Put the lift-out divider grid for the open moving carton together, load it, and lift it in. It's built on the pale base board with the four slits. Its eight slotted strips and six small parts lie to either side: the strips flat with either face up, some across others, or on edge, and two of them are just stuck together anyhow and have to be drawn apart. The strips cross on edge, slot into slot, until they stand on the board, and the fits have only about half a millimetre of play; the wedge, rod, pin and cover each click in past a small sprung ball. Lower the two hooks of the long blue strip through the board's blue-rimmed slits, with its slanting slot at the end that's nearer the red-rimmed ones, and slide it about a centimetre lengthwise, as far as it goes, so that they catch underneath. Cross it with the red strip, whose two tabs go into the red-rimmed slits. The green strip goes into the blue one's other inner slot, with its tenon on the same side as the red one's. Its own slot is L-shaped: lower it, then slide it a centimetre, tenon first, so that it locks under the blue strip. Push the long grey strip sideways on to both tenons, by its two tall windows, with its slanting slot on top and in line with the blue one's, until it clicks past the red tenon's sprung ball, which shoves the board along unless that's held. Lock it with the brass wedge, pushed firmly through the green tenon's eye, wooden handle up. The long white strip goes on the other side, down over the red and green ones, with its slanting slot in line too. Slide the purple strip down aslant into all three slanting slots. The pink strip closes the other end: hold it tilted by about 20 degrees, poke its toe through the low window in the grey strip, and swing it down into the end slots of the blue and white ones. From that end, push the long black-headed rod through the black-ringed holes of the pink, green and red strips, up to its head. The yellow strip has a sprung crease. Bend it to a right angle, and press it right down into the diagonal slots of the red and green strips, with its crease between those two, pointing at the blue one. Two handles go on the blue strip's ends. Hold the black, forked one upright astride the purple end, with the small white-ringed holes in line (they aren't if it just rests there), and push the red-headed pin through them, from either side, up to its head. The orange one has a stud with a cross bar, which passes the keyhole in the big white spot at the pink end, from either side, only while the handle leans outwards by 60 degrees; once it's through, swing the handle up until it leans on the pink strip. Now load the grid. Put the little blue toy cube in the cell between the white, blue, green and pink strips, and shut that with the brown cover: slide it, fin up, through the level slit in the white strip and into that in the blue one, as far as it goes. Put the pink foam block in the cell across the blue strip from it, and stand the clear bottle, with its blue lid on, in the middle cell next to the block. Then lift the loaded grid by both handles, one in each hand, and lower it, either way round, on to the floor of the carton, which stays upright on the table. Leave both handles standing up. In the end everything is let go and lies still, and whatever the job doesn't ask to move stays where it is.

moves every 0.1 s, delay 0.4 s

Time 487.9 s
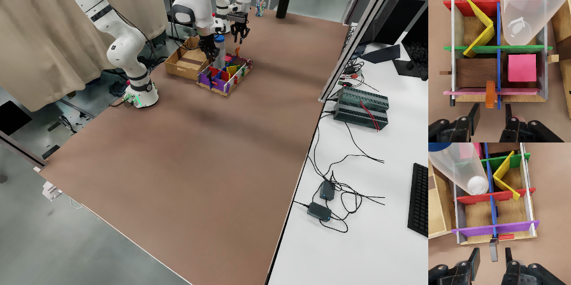C554 R488661509512596525582505442038e374544498 L535671585492599486416501555038e518547696

R502503496499500496500 L498503496
R502502496499501497500 L499503498
R501502496499501497500
R500502496
R499502497 L499499503
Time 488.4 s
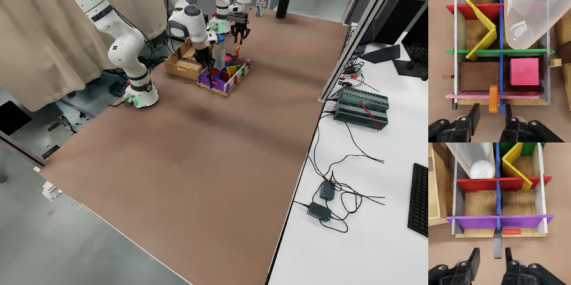C554 R484670509513596525584502446038e375544496 L535671583492599486416501555038e519547694

R499501499 L499498503
L498498502
L499498502
L500498502
L500498502
